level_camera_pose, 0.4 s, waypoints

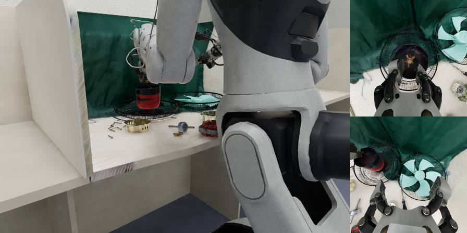R 112 80 1178, -62 56 55, 66 -2 75, 120. L -127 134 1095, -12 68 72, 99 0 17, 21. Camera 298, 0 27 96, 100 -1 0
R528520545438556555566498575120 L468534524488568572599500517021

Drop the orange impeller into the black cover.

L468536525488569572599500517045
